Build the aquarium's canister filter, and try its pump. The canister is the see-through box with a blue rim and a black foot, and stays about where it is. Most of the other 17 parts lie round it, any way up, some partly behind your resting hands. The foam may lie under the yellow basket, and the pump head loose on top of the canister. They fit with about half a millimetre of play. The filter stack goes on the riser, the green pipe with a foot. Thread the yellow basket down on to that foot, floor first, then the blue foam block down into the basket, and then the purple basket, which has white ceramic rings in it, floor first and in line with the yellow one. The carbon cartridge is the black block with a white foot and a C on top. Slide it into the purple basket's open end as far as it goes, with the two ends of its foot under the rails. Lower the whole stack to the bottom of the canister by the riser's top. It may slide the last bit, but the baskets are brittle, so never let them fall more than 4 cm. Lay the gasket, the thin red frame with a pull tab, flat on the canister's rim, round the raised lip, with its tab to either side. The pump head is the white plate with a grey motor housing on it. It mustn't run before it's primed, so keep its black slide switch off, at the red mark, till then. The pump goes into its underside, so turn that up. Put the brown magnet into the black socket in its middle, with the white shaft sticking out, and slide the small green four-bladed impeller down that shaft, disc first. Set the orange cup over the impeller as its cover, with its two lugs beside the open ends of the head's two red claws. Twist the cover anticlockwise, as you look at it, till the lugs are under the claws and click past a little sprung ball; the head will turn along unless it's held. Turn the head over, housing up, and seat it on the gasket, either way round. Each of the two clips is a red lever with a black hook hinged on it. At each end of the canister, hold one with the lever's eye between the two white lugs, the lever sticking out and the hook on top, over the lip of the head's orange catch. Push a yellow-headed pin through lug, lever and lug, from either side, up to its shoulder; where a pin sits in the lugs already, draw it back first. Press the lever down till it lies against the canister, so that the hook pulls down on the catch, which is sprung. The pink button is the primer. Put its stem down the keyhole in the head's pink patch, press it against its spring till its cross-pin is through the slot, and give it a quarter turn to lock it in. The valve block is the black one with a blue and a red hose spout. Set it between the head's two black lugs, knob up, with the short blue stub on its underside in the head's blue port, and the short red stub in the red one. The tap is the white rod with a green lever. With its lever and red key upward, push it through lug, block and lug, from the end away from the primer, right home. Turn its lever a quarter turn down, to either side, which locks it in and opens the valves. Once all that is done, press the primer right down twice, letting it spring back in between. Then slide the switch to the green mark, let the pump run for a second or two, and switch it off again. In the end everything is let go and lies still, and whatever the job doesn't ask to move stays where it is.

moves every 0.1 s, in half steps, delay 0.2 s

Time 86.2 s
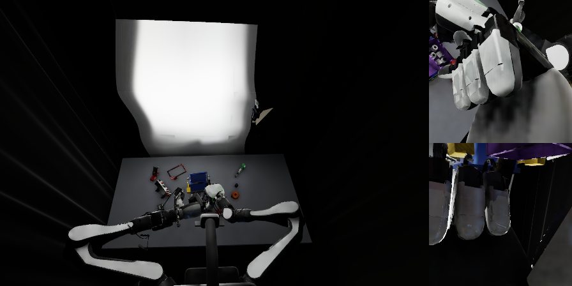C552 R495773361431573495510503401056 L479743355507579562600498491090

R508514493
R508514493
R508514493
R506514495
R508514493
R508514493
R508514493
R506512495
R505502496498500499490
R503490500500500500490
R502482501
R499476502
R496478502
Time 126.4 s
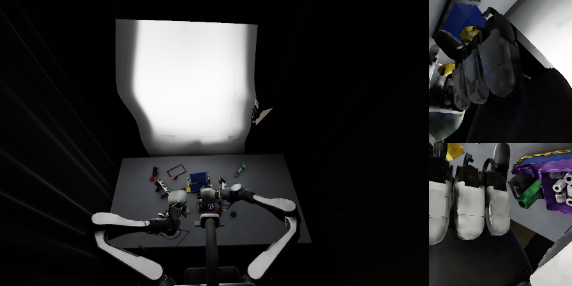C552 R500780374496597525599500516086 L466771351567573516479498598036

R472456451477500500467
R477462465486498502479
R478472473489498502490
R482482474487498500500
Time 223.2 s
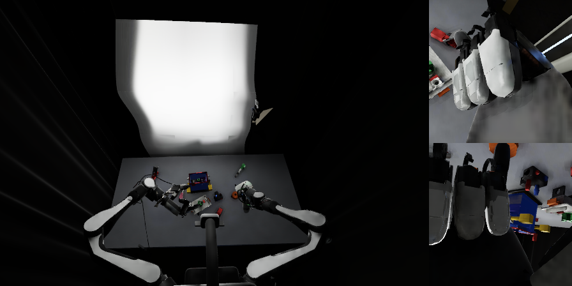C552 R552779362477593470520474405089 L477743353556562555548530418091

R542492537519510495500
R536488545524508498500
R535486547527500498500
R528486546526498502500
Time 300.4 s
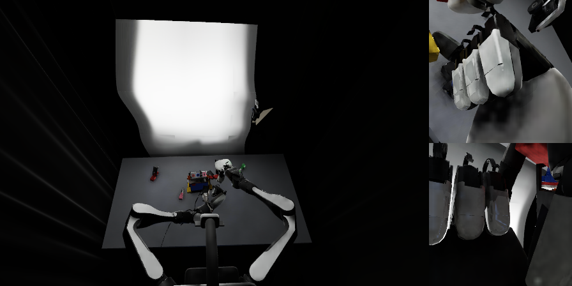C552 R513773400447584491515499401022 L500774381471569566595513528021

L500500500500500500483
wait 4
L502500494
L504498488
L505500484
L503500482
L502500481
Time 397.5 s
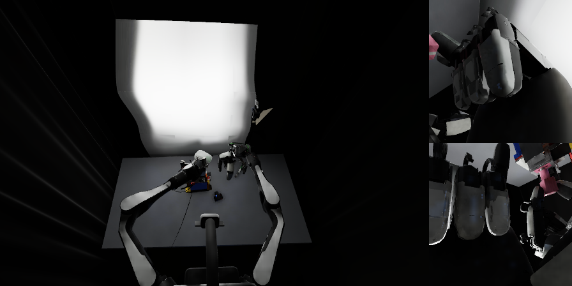C552 R522755396453562437541452423090 L490750396545587480531506595018

L496500499497530498490
L496500499495528496490
L496500499496526499490
L497500498494524498490
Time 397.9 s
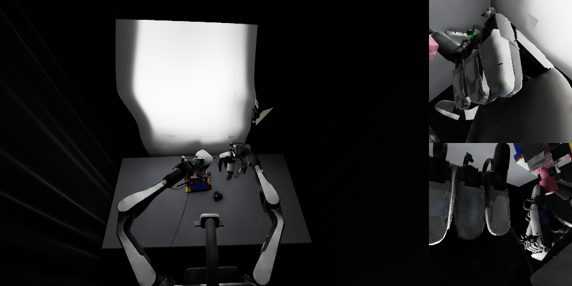C552 R522755396453562437541452423090 L490750396538587469554506584018

L497498498496526499490
L498498499496528499490
L500498497494530501490
L501498496496534502490
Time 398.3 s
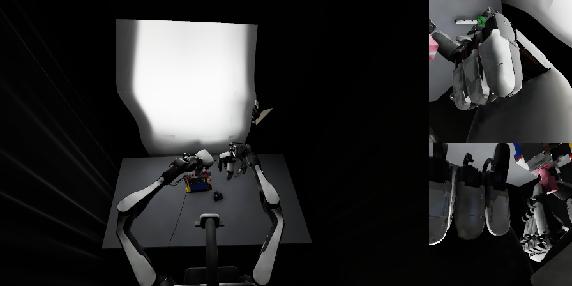C552 R522755396453562437541452423090 L490751396532587462570505571018

L501496496497536500490
L500496497499538502490
L500496497498538503490
L500496497498540503490
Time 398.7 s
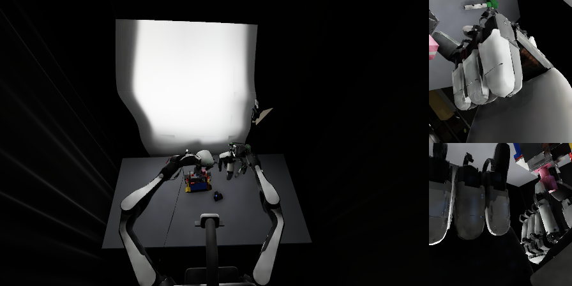C552 R522755396453562437541452423090 L490751396523587456584505554018

L498494499499526504490
L498494499499510504490
L498494499501504506490
L498494499501504506490
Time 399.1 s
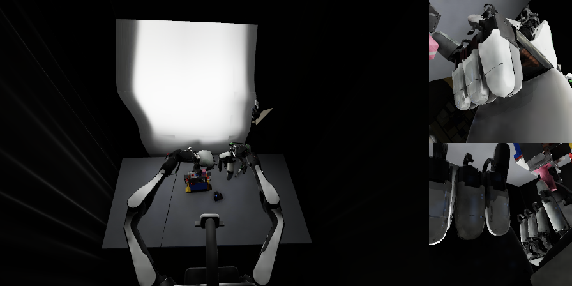C552 R522755396453562437541452423090 L490751396515586451593505537018

L498494499501504506490
L498494499502504504490
L496496499
L497496500
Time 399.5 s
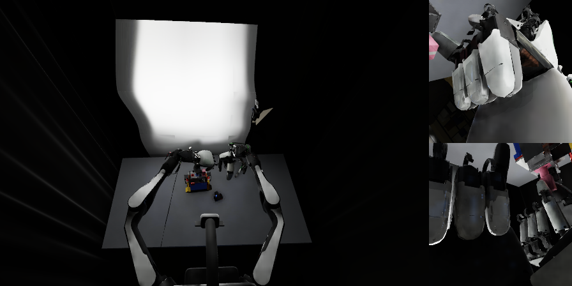C552 R522755396453562437541452423090 L490751396514586451593506537018

L497496500
L497496500
L497496500
L496496502
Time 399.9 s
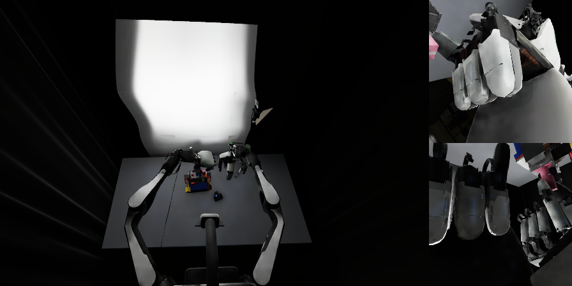C552 R522755396453562437541452423090 L490751396512586451593507536018

hold
hold
L499498502500502500490
L500500500500506500490
L500498500498510499490
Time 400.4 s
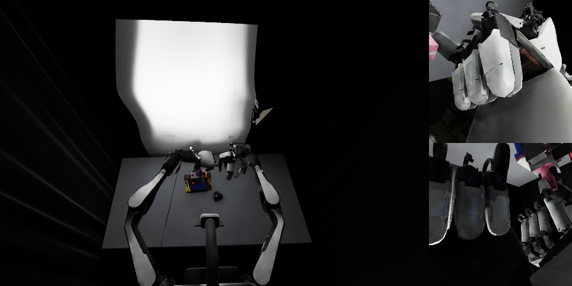C552 R522755396453562437541452423090 L490751395511586451593507535018

L502496501498512499490
L500492503498508499490
L502490501
L502492501500500503518
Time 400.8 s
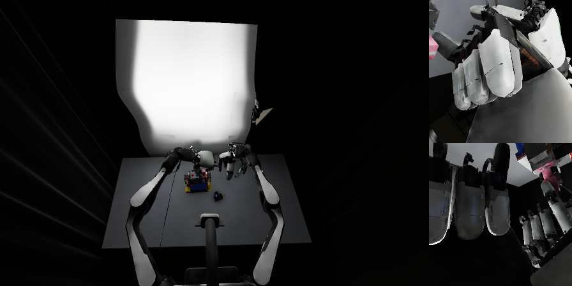C552 R522755396453562437541452423090 L490750395509586450596507528018

L500498503500500503518
L499502504502500501514
L501500508503498500508
L502500511504496498506
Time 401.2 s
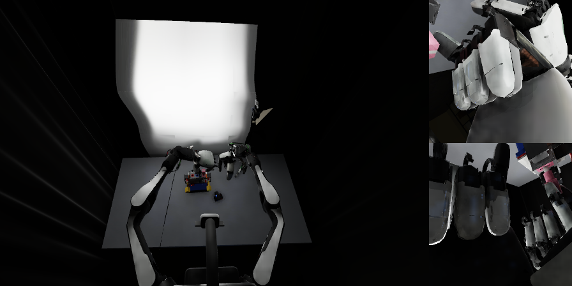C552 R522755396453562437541452423090 L490749394507585448596508526023

L503500512506498499505
L501500508
hold
hold
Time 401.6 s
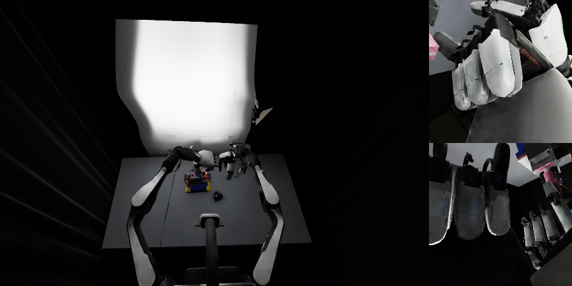C552 R522755396453562437541452423090 L490749394507585449596508527026

hold
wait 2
L500480507
L499462514
L499452514512498504500
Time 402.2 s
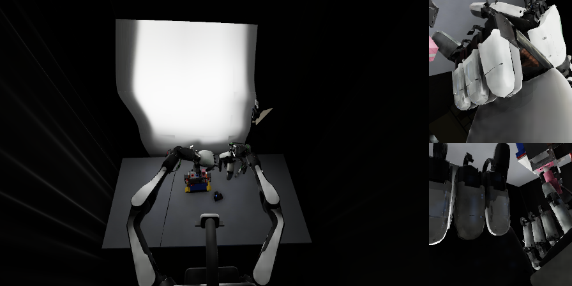C552 R522755396453562437541452423090 L490749395507586449596508527026

L502452511521498506500
L501468498529500512540
L499480492533498513540
L503498477538496513535
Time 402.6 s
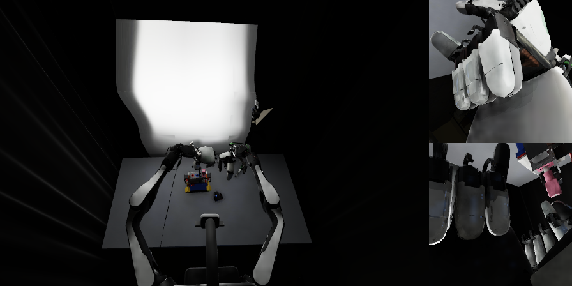C552 R522755396453562437541452423090 L490741397505590457595508529030

L508508466539496515521
L514514458540498513513
L519514455542500511509
L520510457538502509506
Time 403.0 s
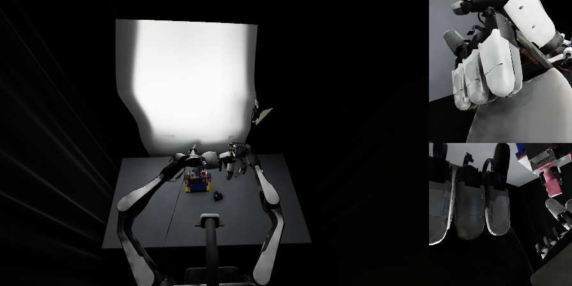C552 R522755396453562437541452423090 L493741392498598478594510534062

L520508460537504511505
L519506465534502508500
L517506468533504510500
L517506470532506511500
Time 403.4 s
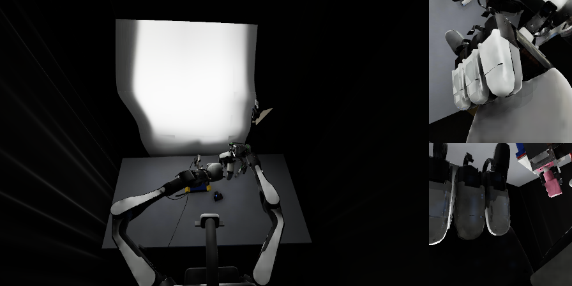C552 R522755396453562437541452423090 L498744383493600501592506537066

L516506472530504510500
L517512475530502510500
L515516476530502510500
L516530482530502510500
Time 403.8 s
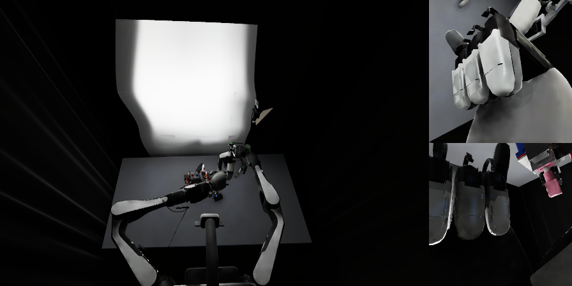C552 R522755396453562437541452423090 L501746377488598516592505538066

L515542486528502509500
L512558494527502508500
L510564497524502505500
L508554499518502503500
